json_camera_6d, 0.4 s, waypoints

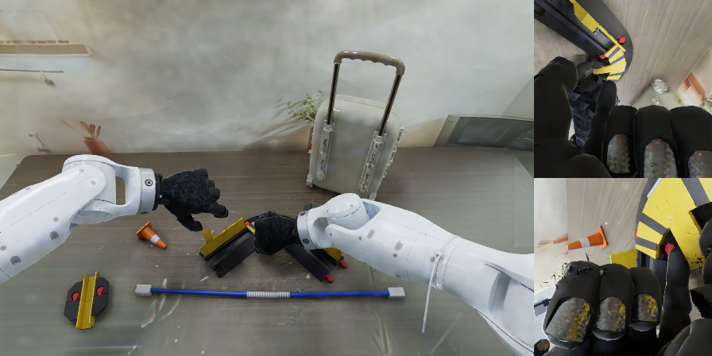R 11 153 781, 4 41 91, 100 4 -6, 17, tips 15 -148 195, 11 -167 187, 3 -134 103, 12 -132 88, 23 -131 82. L -128 88 662, 7 72 69, 77 -48 43, 31, tips -36 142 187, -31 174 182, -32 128 99, -19 132 92, -5 139 85. Camera 700, -2 -67 -74
{"right": {"position": [0.011, 0.153, 0.781], "rotation": [0.059, -0.911, 0.409, 0.998, 0.038, -0.057], "gripper": 0.017, "thumb": [0.015, -0.148, 0.195], "index": [0.011, -0.167, 0.187], "middle": [0.003, -0.134, 0.103], "ring": [0.012, -0.132, 0.088], "little": [0.023, -0.131, 0.082]}, "left": {"position": [-0.128, 0.088, 0.662], "rotation": [-0.640, -0.497, 0.586, 0.765, -0.481, 0.427], "gripper": 0.031, "thumb": [-0.036, 0.142, 0.187], "index": [-0.031, 0.174, 0.182], "middle": [-0.032, 0.128, 0.099], "ring": [-0.019, 0.132, 0.092], "little": [-0.005, 0.139, 0.085]}}

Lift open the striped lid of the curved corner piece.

{"right": {"position": [0.010, 0.133, 0.770], "rotation": [0.068, -0.787, 0.613, 0.997, 0.042, -0.057], "gripper": 0.000, "thumb": [0.015, -0.148, 0.195], "index": [0.011, -0.168, 0.187], "middle": [0.003, -0.134, 0.103], "ring": [0.012, -0.132, 0.088], "little": [0.023, -0.131, 0.082]}, "left": {"position": [-0.128, 0.088, 0.662], "rotation": [-0.639, -0.497, 0.586, 0.766, -0.481, 0.427], "gripper": 0.033, "thumb": [-0.035, 0.142, 0.187], "index": [-0.030, 0.174, 0.181], "middle": [-0.032, 0.128, 0.099], "ring": [-0.019, 0.132, 0.092], "little": [-0.005, 0.139, 0.085]}}
